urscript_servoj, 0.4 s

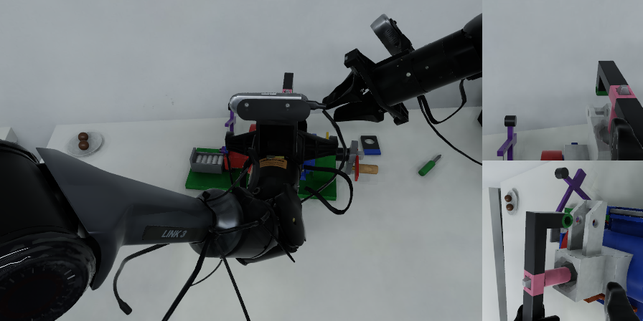R joints 6 119 -89 58 55 -19, 469 -104 158, 27 73 -62, -3 -64 -77, 23. L joints -51 120 -67 -54 -55 30, 436 -24 178, 98 -14 -11, -14 -99 1, 14. Camera -12 20 547, 69 4 -72, 0 -100 -5
servoj([0.1008, 2.0755, -1.5607, 1.0206, 0.9641, -0.3230]) # right
rq_move(195) # right
servoj([-0.8948, 2.1004, -1.1754, -0.9461, -0.9658, 0.5259]) # left
rq_move(220) # left

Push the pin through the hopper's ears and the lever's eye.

rq_move(194) # right
servoj([-0.8929, 2.1239, -1.1689, -0.9369, -0.9724, 0.5137]) # left
rq_move(255) # left
